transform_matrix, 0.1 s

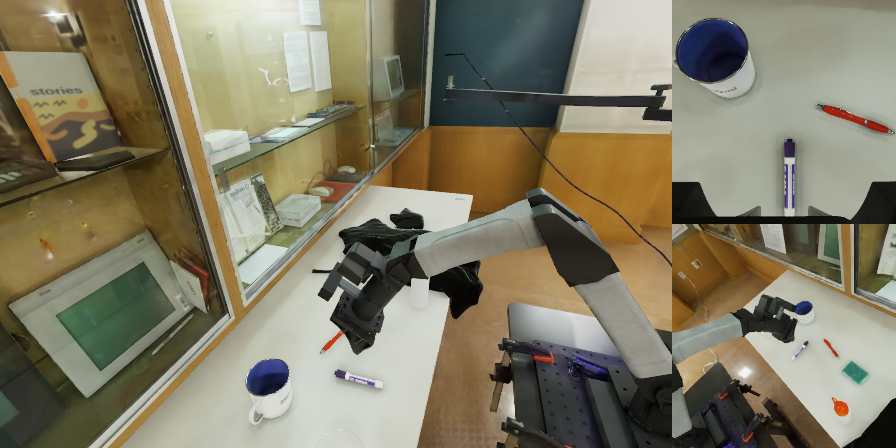R 515 10 141, 53 3 -85, 4 -100 -1, 40. Camera 344 500 707, 35 -82 -46, -93 -36 -7
matrix: 0.850 0.038 0.525 0.515 0.030 -0.999 0.025 0.010 0.526 -0.006 -0.851 0.141; gripper: 0.040

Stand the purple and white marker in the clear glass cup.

matrix: 0.886 0.021 0.462 0.532 0.015 -1.000 0.015 0.006 0.463 -0.006 -0.887 0.100
